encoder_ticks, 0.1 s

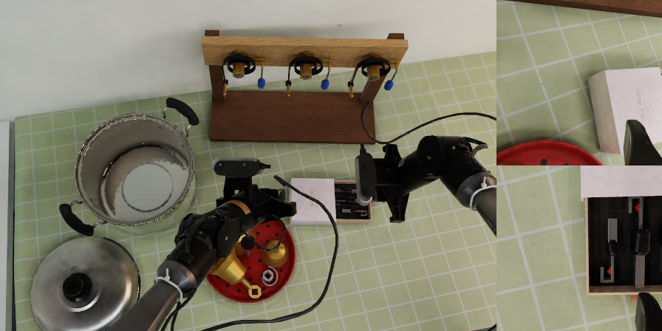R joints 7 100 -63 18 54 -84, 323 -210 82, 4 24 -97, 99 -17 0, 14. L joints -39 97 -62 -25 19 -3, 333 -9 138, 40 -54 -74, -32 -84 44, 24. Camera 95 74 987, 33 -5 -94, -15 -99 0
2123,3184,1333,2255,2660,1087,14,1601,3147,1337,1764,2268,2015,24

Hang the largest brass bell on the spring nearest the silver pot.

2130,3183,1332,2254,2658,1090,13,1586,3064,1466,2013,2130,1865,24
